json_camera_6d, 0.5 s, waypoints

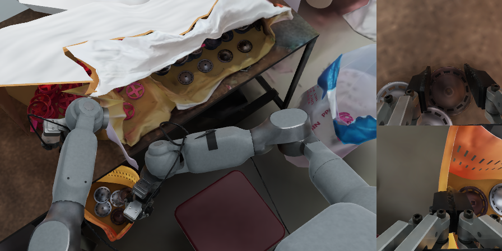R -191 311 1173, -41 71 57, -83 -55 8, 3. L -403 104 1179, -44 44 79, -15 -90 41, 39. Camera 1124, 0 -42 -91
{"right": {"position": [-0.191, 0.311, 1.173], "rotation": [-0.365, 0.439, -0.821, -0.834, -0.546, 0.079], "gripper": 0.003}, "left": {"position": [-0.403, 0.104, 1.179], "rotation": [-0.886, -0.059, -0.461, -0.154, -0.898, 0.412], "gripper": 0.039}}

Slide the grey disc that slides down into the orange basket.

{"right": {"position": [-0.191, 0.311, 1.173], "rotation": [-0.366, 0.438, -0.821, -0.833, -0.547, 0.080], "gripper": 0.000}, "left": {"position": [-0.363, 0.104, 1.179], "rotation": [-0.887, -0.348, -0.303, 0.206, -0.887, 0.414], "gripper": 0.037}}
